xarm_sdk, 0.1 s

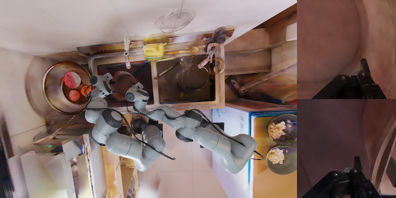R 428 410 163, 20 2 -98, 11 99 4, 36. L 483 678 141, -3 0 -100, 18 98 0, 29. Camera 436 202 1314, -12 8 -99, -5 -100 -8
right.set_servo_cartesian([428.2, 410.3, 163.0, 177.7, 11.5, 173.1])
right.set_gripper_position(348)
left.set_servo_cartesian([482.6, 678.3, 141.2, -179.7, -1.9, 169.4])
left.set_gripper_position(283)

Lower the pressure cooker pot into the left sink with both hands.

right.set_servo_cartesian([420.0, 414.0, 163.9, 177.2, 10.3, 172.3])
right.set_gripper_position(346)
left.set_servo_cartesian([476.5, 679.1, 143.1, -179.6, -2.0, 169.3])
left.set_gripper_position(286)
